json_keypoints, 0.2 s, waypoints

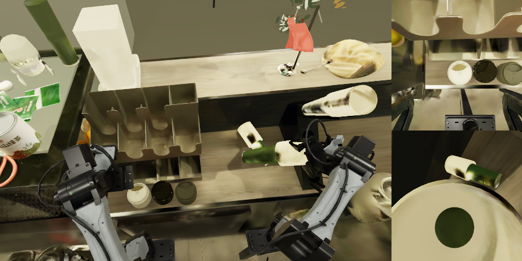R 235 -334 285, 71 27 -65, -50 -46 -74, 92. L 189 298 325, 49 2 -87, 1 -100 -2, 98. Camera -101 48 962, 57 -3 -82, -9 -100 -2
{"right": {"points": [149.6, -366.8, 363.1, 262.8, -308.2, 326.9, 207.2, -359.6, 244.0]}, "left": {"points": [130.1, 295.3, 429.5, 189.7, 238.5, 324.1, 188.8, 356.7, 326.1]}}

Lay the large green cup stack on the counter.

{"right": {"points": [189.5, -347.3, 308.3, 286.2, -282.4, 254.8, 223.0, -300.8, 193.7]}, "left": {"points": [130.1, 295.3, 429.6, 189.8, 238.5, 324.2, 188.8, 356.7, 326.3]}}
